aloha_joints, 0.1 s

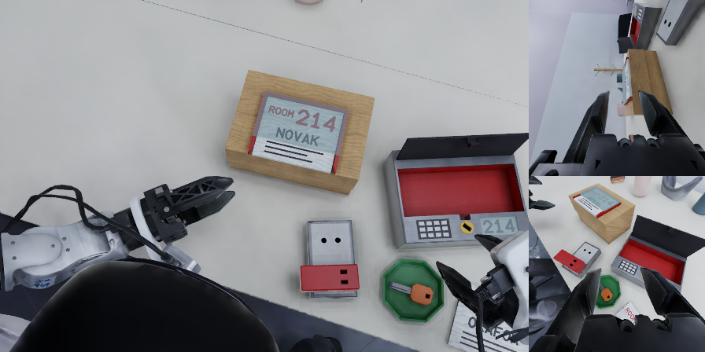R joints -112 -115 130 -13 72 -4 41, 248 -219 128, 49 62 -62, 78 -63 -1, 52. L joints -10 76 -48 -35 39 8 26, 234 61 109, 69 -73 -5, -8 0 -100, 39. Camera 96 -36 669, 29 10 -95, 33 -94 0
[-0.179, 1.321, -0.832, -0.610, 0.689, 0.134, 0.449, 0.48, -1.949, -2.004, 2.265, -0.229, 1.253, -0.064, 0.721, 0.63]

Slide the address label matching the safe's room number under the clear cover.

[-0.176, 1.318, -0.839, -0.612, 0.692, 0.136, 0.447, 0.49, -1.949, -2.004, 2.265, -0.229, 1.253, -0.064, 0.721, 0.64]
